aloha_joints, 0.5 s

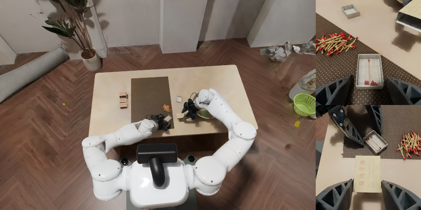R joints -19 -39 0 -71 28 6 65, 459 -182 69, -3 51 -86, 100 6 0, 37. L joints 44 -59 -5 -91 -63 23 19, 452 -63 14, 51 -54 -67, -73 -69 0, 47. Camera -118 -1 1262, 49 -1 -87, -3 -100 -1
[0.773, -1.035, -0.090, -1.593, -1.101, 0.403, 0.324, 0.55, -0.328, -0.689, 0.008, -1.247, 0.487, 0.110, 1.128, 0.43]

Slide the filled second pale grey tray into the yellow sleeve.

[0.773, -1.042, -0.090, -1.584, -1.105, 0.404, 0.323, 0.44, -0.328, -0.689, 0.008, -1.247, 0.487, 0.110, 1.128, 0.41]
